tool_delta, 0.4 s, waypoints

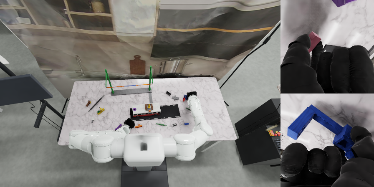R 460 1355 767, -19 98 8, -46 -2 -89, 30, tips 0 -141 199, -8 -167 189, -12 -132 120, 20 -127 119, 24 -145 107. L -126 1360 479, 0 100 -2, 23 2 97, 12, tips -6 147 204, -2 161 189, -15 134 118, 3 130 110, 11 131 104. Camera 1382, -2 85 52, 100 2 0

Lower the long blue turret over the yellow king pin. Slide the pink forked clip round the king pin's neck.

R497497485501499500470t500500500i500500500r500500500 L499503486499500500488t500500500r500500500
